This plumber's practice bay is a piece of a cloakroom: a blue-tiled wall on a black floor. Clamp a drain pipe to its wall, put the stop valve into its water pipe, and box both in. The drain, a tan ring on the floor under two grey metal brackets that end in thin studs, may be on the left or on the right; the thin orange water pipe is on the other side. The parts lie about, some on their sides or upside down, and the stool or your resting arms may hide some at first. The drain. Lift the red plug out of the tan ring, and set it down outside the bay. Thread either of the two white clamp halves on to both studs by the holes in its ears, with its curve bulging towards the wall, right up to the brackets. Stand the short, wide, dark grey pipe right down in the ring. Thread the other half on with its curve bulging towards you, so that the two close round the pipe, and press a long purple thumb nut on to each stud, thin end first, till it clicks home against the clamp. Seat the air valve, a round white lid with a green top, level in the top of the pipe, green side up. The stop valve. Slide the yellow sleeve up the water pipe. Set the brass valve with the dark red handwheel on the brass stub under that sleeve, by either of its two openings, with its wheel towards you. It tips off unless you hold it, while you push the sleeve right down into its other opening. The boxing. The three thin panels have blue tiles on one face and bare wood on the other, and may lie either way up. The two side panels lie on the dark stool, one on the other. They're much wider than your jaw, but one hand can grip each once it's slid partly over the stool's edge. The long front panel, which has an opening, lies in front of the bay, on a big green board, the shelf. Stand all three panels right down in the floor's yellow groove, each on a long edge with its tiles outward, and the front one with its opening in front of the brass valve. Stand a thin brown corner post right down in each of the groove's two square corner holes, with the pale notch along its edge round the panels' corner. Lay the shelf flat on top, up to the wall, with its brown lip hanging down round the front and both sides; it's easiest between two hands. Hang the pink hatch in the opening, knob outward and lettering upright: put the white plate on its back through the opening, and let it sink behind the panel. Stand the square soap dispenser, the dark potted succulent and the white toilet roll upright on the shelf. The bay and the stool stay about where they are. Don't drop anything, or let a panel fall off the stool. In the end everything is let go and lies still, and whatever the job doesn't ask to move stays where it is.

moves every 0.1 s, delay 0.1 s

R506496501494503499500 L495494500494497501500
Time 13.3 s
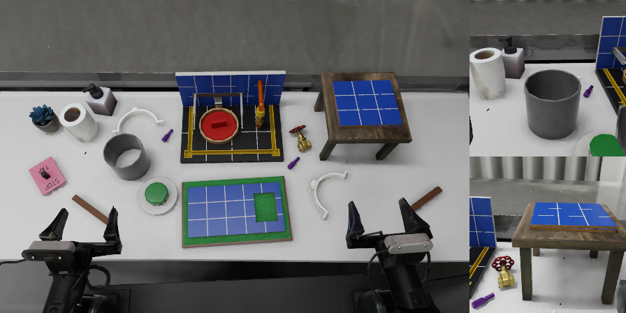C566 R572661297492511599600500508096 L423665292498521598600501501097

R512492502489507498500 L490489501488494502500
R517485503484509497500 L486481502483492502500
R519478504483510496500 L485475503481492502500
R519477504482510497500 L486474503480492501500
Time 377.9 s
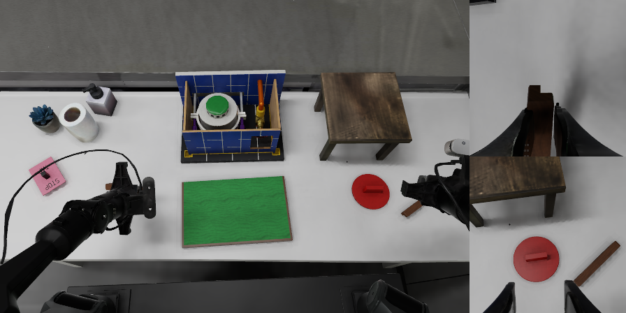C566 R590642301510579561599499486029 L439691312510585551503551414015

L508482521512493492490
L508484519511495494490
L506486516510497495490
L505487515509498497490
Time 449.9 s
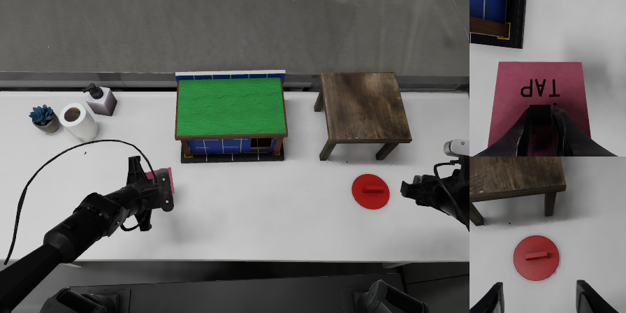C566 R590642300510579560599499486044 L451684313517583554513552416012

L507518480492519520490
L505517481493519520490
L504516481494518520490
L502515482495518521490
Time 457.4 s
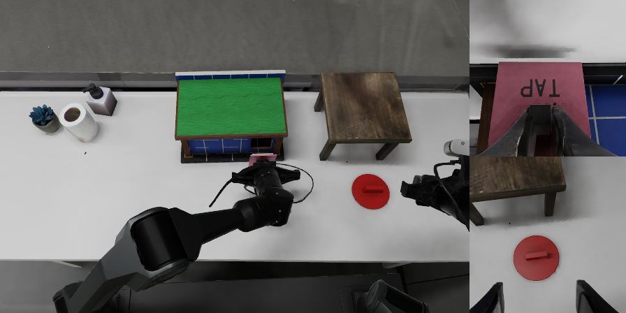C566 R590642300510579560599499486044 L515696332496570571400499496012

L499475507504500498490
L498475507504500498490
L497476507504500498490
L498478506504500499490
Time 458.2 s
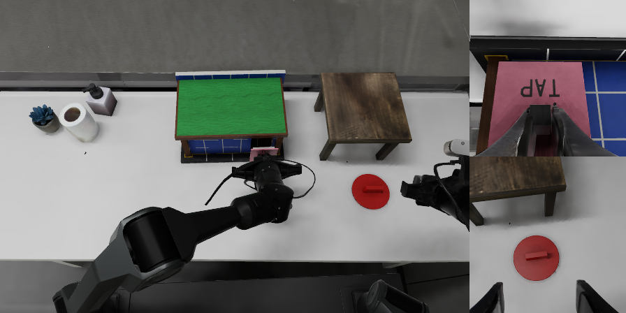C566 R590642300510579560599499486044 L516690334498568573400501496012

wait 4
L500501503
L500501506501500501490
L501501506
L502502507
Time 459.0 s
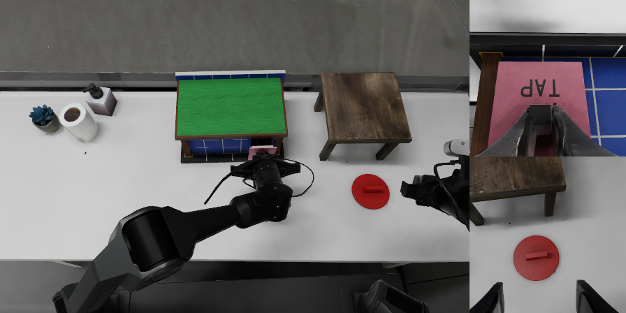C566 R590642300510579560599499486044 L515689335497567574400500496012

L503503508501500500490
L503504510
L503504510502501500490
L503504507
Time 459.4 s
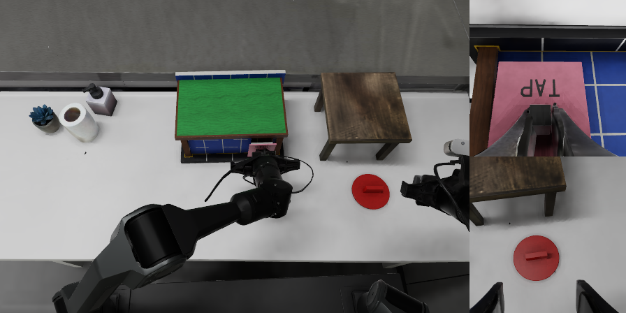C566 R590642300510579560599499486044 L515689337497567575400500496012

L504503504
L505503501
L505504500
L505504500
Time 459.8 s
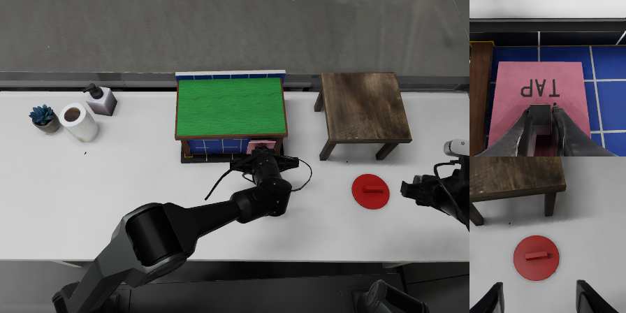C566 R590642300510579560599499486044 L514689339496565576400499496012

L505504500
L505503500
L504501500
L502499500
L501499500
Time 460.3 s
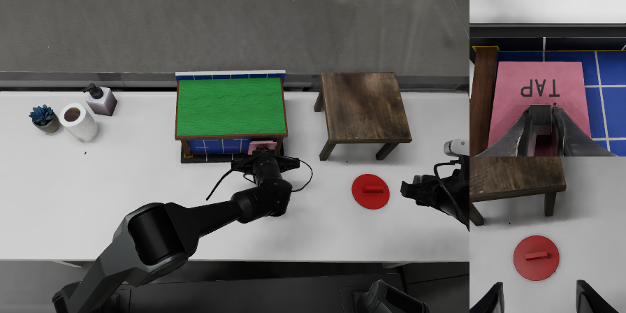C566 R590642300510579560599499486044 L515691339497566575400500497012

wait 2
L501499501499499500490
L502499501
hold
L497502499
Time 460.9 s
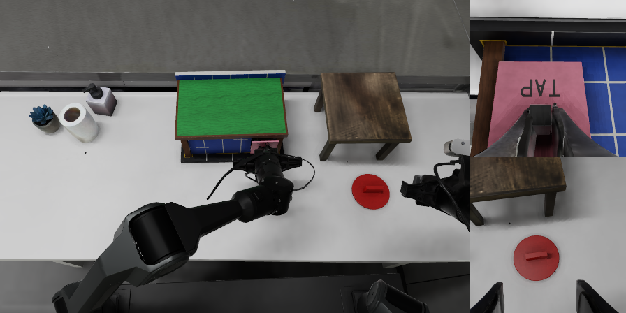C566 R590642300510579560599499486044 L516690339498565576400501497012

L496503500
L496503502
L496502503
L497501504
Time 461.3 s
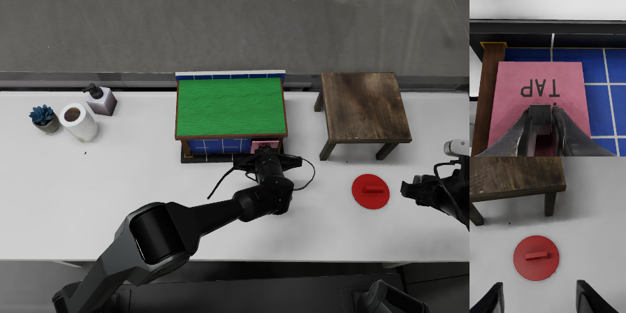C566 R590642300510579560599499486044 L516690339498566575400501497012

L498500505
L498500506
L498499505
L497499505
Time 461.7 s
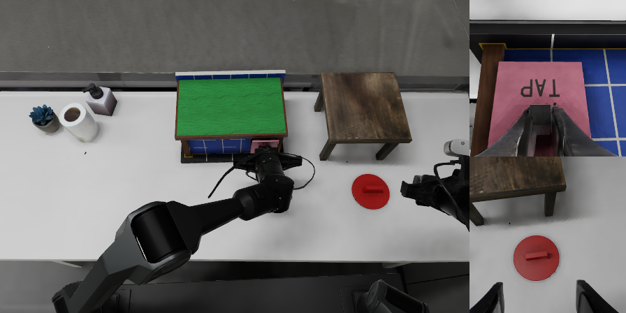C566 R590642300510579560599499486044 L516691340498566575400500497012

L497500505
L497500505
L497503506
L497505505
L497504506499499499490
L497504506498499499490
L497502507497499499490
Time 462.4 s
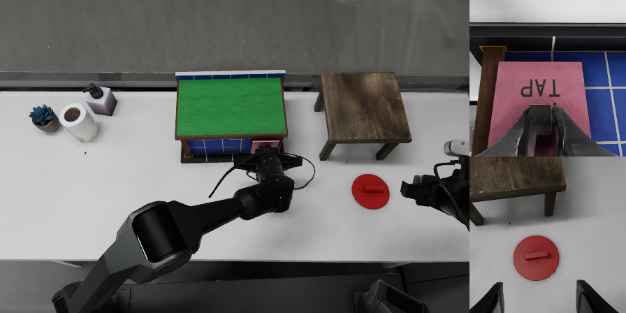C566 R590642300510579560599499486044 L517691340498567574400500497012

L497502507496499500490
L497501508495500500490
L497501508495500500490
L496500509496499500490
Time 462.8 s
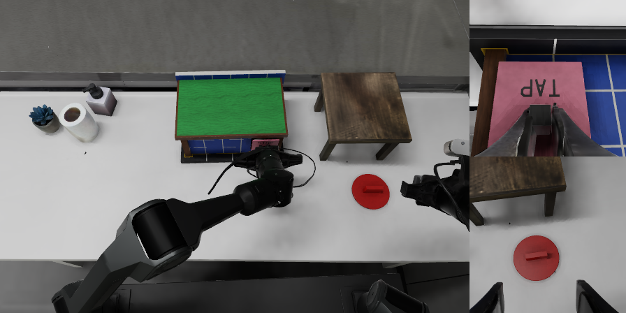C566 R590642300510579560599499486044 L517691341498571571400501497012

L496500509496499500490
L497502509496500500490
L496503510496500499490
L496505510
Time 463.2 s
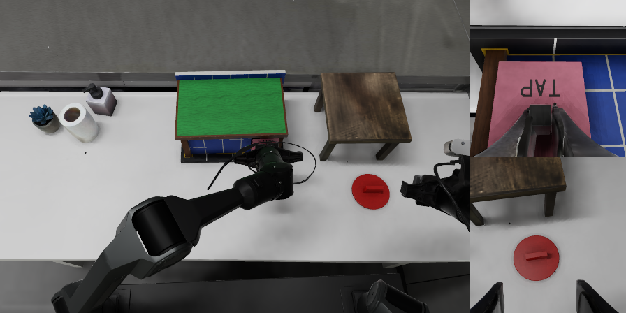C566 R590642300510579560599499486044 L517691341498574567400500497012

L497506509
L497508509
L497508509
L497505508
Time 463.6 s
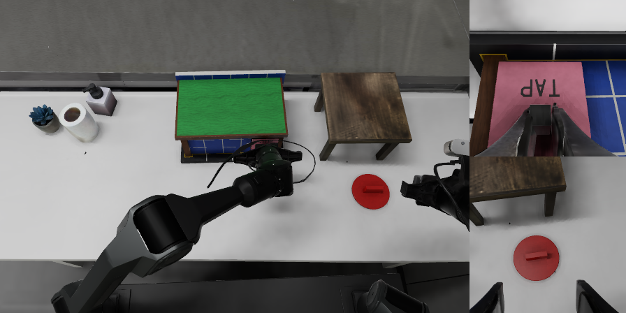C566 R590642300510579560599499486044 L517693341498576565400500497012

L497503508
L496503508
L496503508
L496503508
L496502508
L500500500500500500490
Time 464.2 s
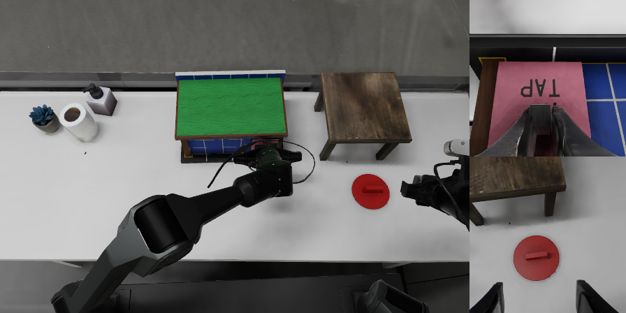C566 R590642300510579560599499486044 L517693341498576565400500496012

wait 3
L501500498
L502500495
L502500494
L501498493503501499490
L500495492506501499490
L501491492509501499490
L503487493510502498490
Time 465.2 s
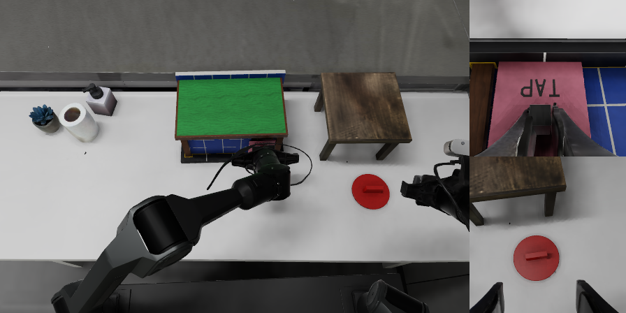C566 R590642300510579560599499486044 L515694341496574568400499495012

L504485493511502498490
L505486494508502497490
L506487495505501497490
L506488496503501498490
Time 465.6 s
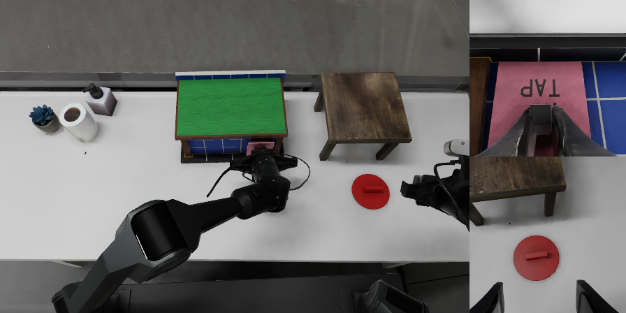C566 R590642300510579560599499486044 L514694340496568574400499495012

L506488496502502498490
L506488496502502498490
L506488496502502498490
L505491496
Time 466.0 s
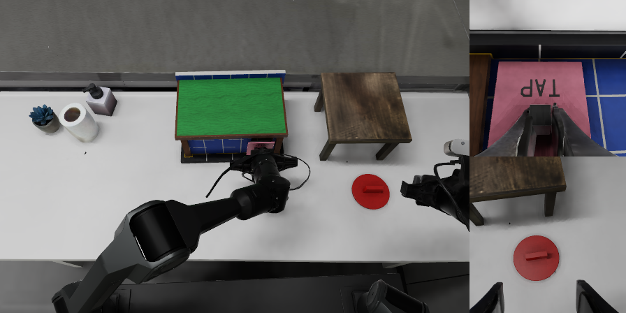C566 R590642300510579560599499486044 L514692340497567574400500496012

L504495497
L502499498
L501502498
L501502498
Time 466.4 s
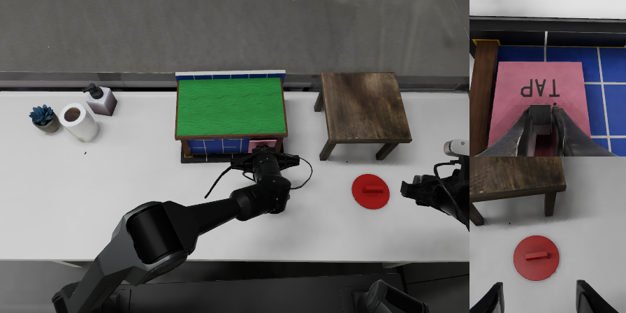C566 R590642300510579560599499486044 L515690340498566575400501496012

L501502498
L501502498
L500502498
L500502499
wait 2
L500502499
L501503498499499501490
L501503498
L500503499
L498503501
L497503504
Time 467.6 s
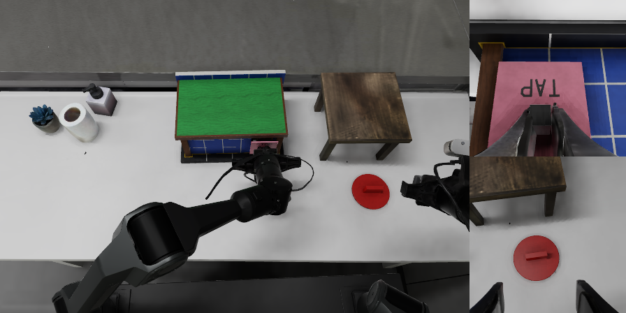C566 R590642300510579560599499486044 L516690339499566575400501498012

L497503505
L497502506
L497502507
L497503507
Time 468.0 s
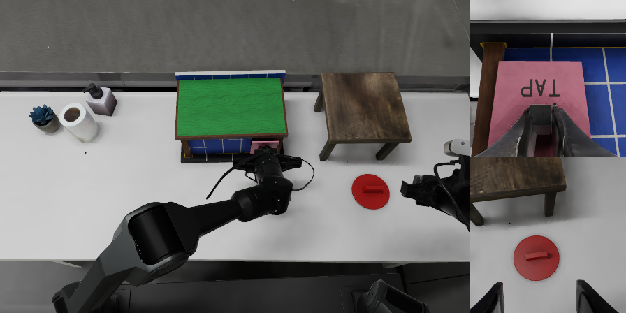C566 R590642300510579560599499486044 L516690339499566575400500498012

L496503507
L496503505
L496503505
L496504505
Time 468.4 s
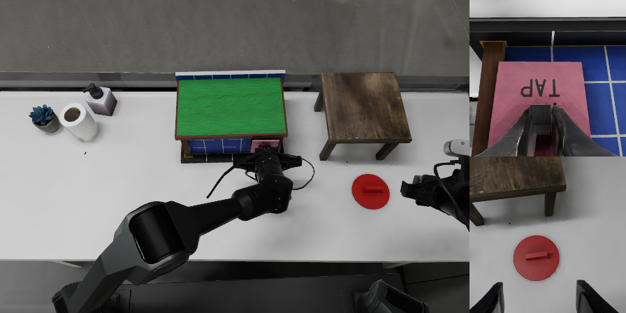C566 R590642300510579560599499486044 L516690340499566575400500498012

L496506505
L496508505
L496507505
L496504506498498499490
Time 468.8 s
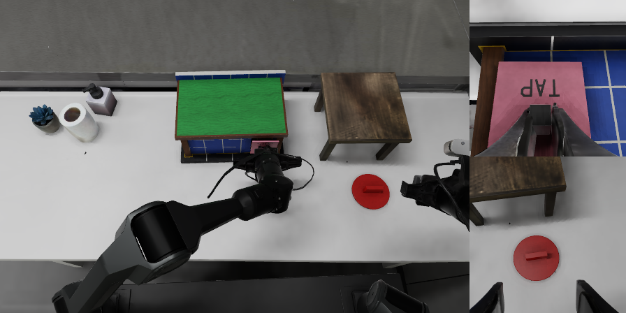C566 R590642300510579560599499486044 L516691340498566575400500498012

L497502506497498499490
L497502507495498499490
L497502508495498499490
L497502508495499499490
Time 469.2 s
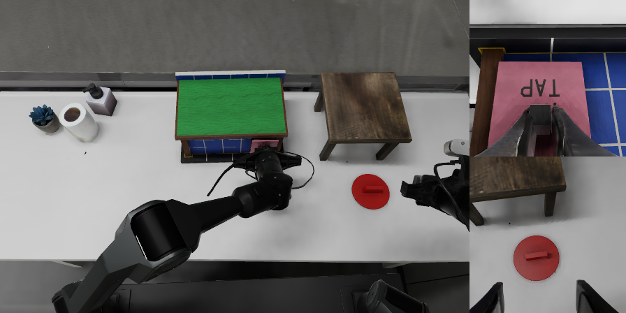C566 R590642300510579560599499486044 L516691340498569573400500498012

L497502509495499500490
L497502509495499500490
L497504509495498499490
L497505510495498499490
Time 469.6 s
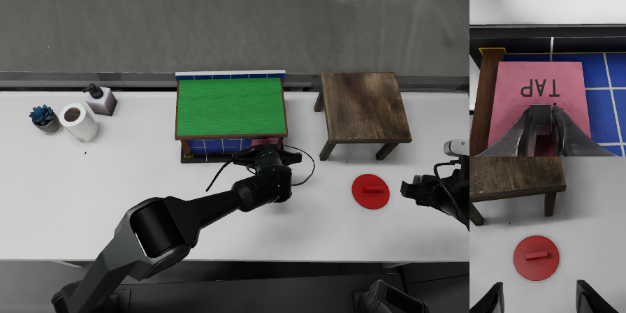C566 R590642300510579560599499486044 L516691341498573569400500498012

L497507509497498499490
L497509509
L497511509
L497513509
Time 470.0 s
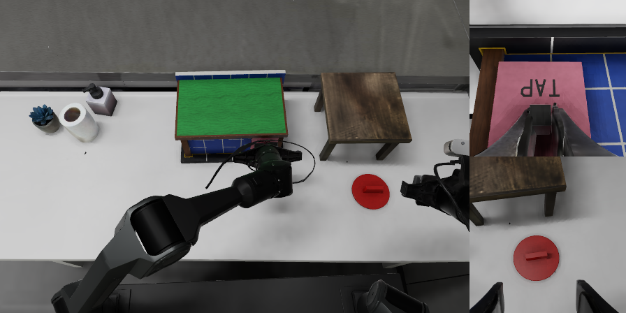C566 R590642300510579560599499486044 L516691341498575567400500497012

L500500500500500500490
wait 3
L501502498
L502501495
L501501495
L500501495503500499490
L501499495505500499490
L501496495509500498490
L501493496511499497490
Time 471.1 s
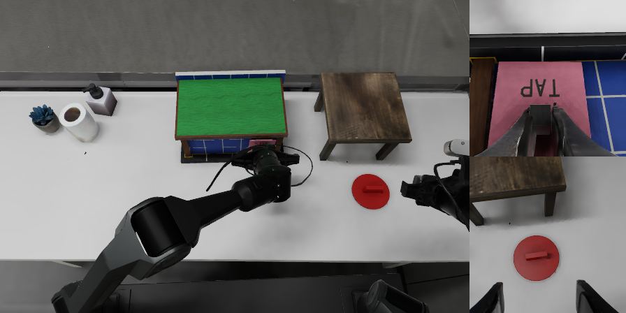C566 R590642300510579560599499486044 L515693340496574568400497496012

L502493497509500496490
L502493498505500497490
L502494499503500498490
L502495499
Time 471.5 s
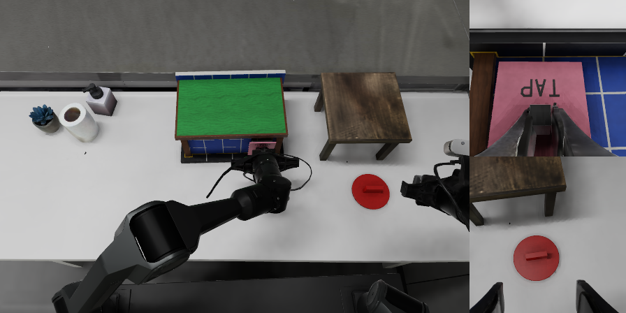C566 R590642300510579560599499486044 L515692340497567574400500496012

L502495498
L501496498
L500497499
L499498500
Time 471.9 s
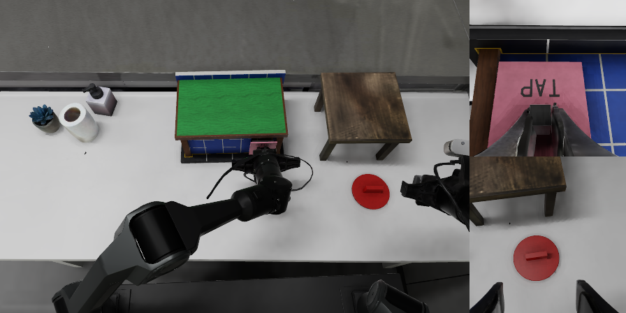C566 R590642300510579560599499486044 L515691339498566575400501497012

hold
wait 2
L499499499
L498498499499499500490
L498498499
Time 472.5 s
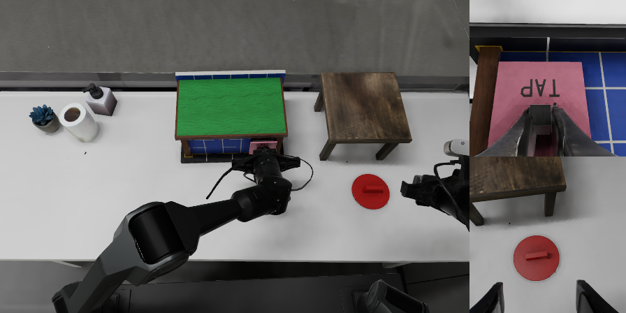C566 R590642300510579560599499486044 L515691339498566575400501497012

L498499500
L498501499
L498501499
L497501501
L497501503
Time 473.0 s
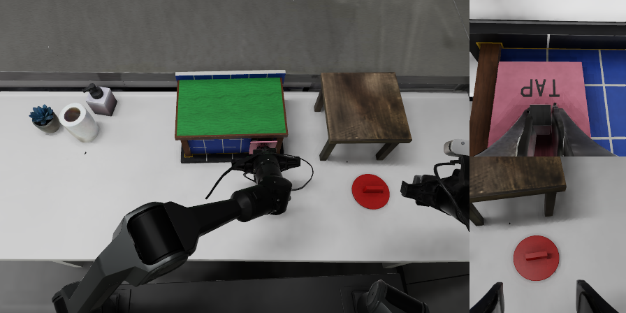C566 R590642300510579560599499486044 L515690339498566575400501496012

L498500505
L498500507
L499500507
L499500508
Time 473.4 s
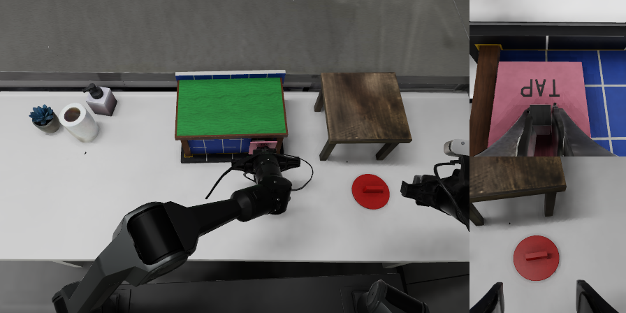C566 R590642300510579560599499486044 L515690339498566575400501497012

L499501507
L499502506
L499504505
L500505505
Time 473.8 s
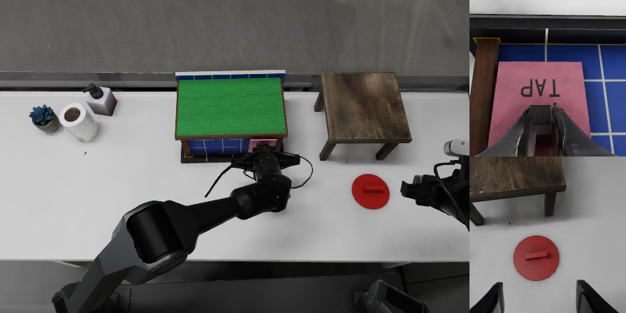C566 R590642300510579560599499486044 L515689340498566575400501496012

L500507503
L500508502
L500507502
L500505502498500500490
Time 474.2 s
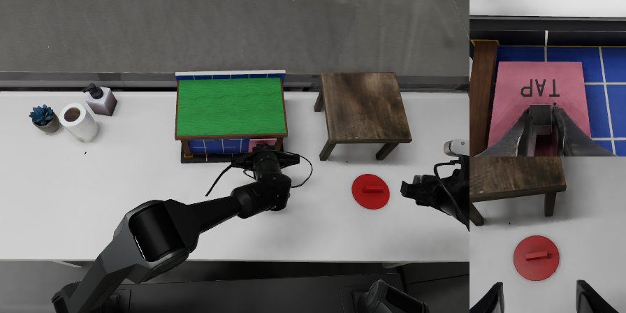C566 R590642300510579560599499486044 L515690341497566575400501496012

L500503503497500500490
L500502504496500500490
L500502504495500500490
L500502504495500500490
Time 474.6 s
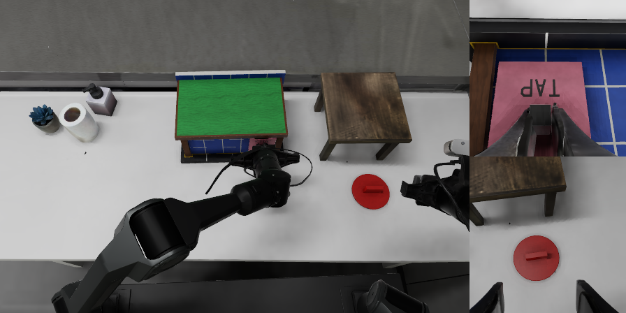C566 R590642300510579560599499486044 L515691342497569573400500496012

L500502503495500500490
L500502503495500500490
L500503503495500500490
L500504503495500499490
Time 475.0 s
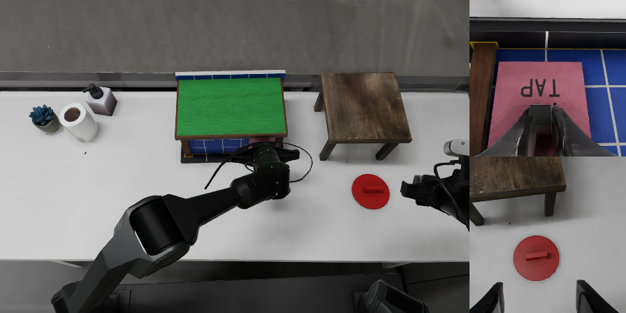C566 R590642300510579560599499486044 L515691343497572569400500496012

L502505502496501499490
L503506501
L503507500
L503508500
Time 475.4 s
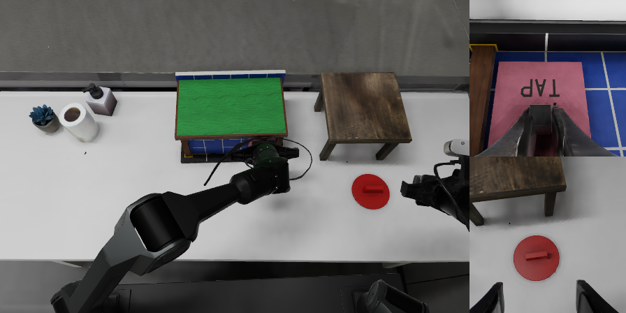C566 R590642300510579560599499486044 L515692343498575566400500496012

L503507500
L503506500
L503505500
L503504499
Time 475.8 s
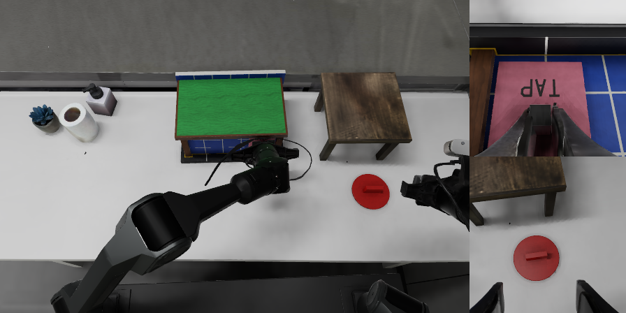C566 R590642300510579560599499486044 L515693343497575566400500496012

L503504499
L503504500
L503504500
L502503500
hold
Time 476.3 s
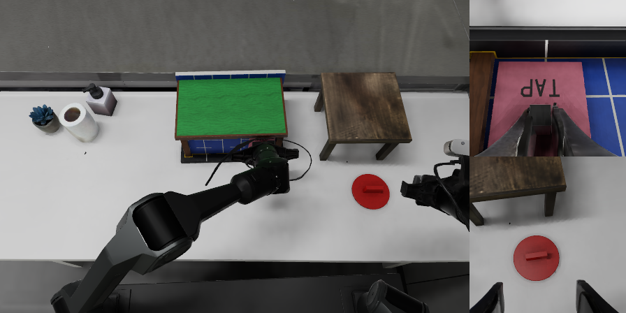C566 R590642300510579560599499486044 L515694343497575566400500496012

hold
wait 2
L500501499500500500514
L500501499500500500514
L500501499500500500511
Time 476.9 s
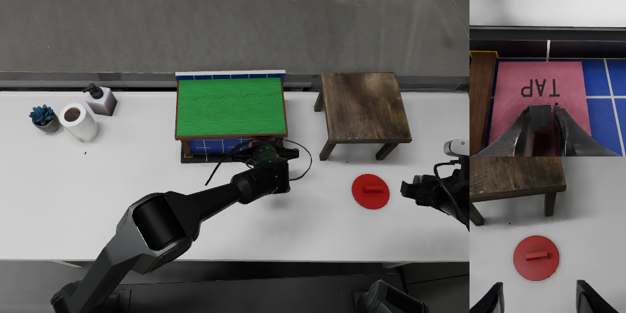C566 R590642300510579560599499486044 L515694344498575566400501496019

hold
hold
hold
L499491493
L499484486
